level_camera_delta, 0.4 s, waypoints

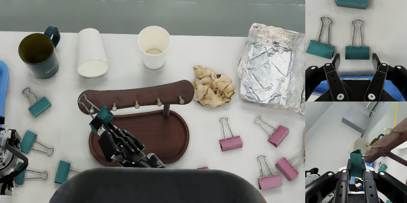R -102 942 305, -66 2 75, 38 87 31, 20. L -313 1122 251, -1 100 1, -8 1 -100, 68. Camera 1149, 0 94 35, 100 0 0

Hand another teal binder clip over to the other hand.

R510506492499500500480 L500507498499499500501
